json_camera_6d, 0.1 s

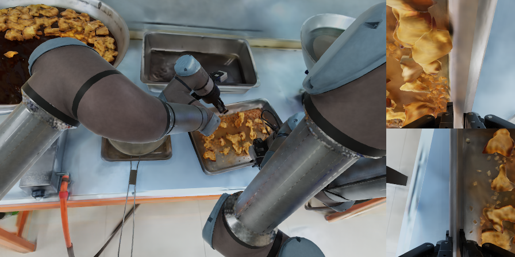R 228 126 915, -19 44 88, -28 -88 38, 12. L 129 -81 1037, 50 40 77, -34 -72 60, 13. Camera 829, 17 -56 -81
{"right": {"position": [0.228, 0.126, 0.915], "rotation": [-0.940, 0.175, -0.293, -0.282, -0.881, 0.379], "gripper": 0.012}, "left": {"position": [0.129, -0.081, 1.037], "rotation": [-0.793, 0.565, 0.228, -0.342, -0.722, 0.601], "gripper": 0.013}}

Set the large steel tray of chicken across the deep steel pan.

{"right": {"position": [0.237, 0.112, 0.902], "rotation": [-0.928, 0.205, -0.310, -0.316, -0.875, 0.367], "gripper": 0.000}, "left": {"position": [0.129, -0.093, 1.021], "rotation": [-0.779, 0.588, 0.220, -0.380, -0.720, 0.581], "gripper": 0.000}}
